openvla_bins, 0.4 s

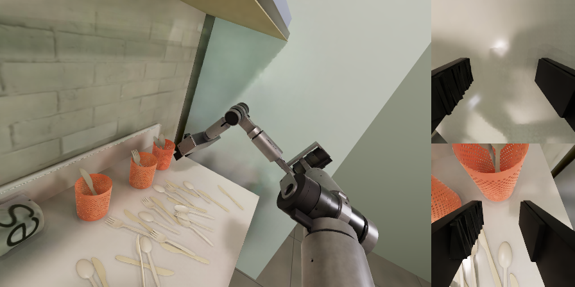R -137 45 833, -65 43 63, 60 -22 77, 40. L -590 441 -30, -12 95 29, -72 -28 63, 72. Base. Head -50 36. Camera 575, 30 -84 -46

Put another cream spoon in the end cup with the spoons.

138 181 142 79 143 63 142 128 128 128 128 128 128 252 128 128 128 128 128
